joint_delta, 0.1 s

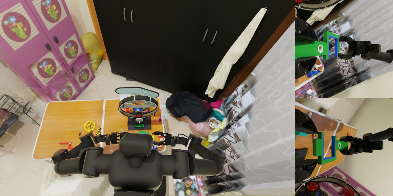R joints -9 -64 54 -92 -5 -49 20, 272 -102 221, 15 96 -23, 87 -1 49, 57. L joints -3 59 -44 -93 4 -47 -27, 269 84 221, 11 -97 -22, -87 2 -50, 36. Camera -142 -42 1521, 52 -1 -85, 2 -100 2

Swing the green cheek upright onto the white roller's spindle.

R497510501493504513500500 L500500500500500500500464
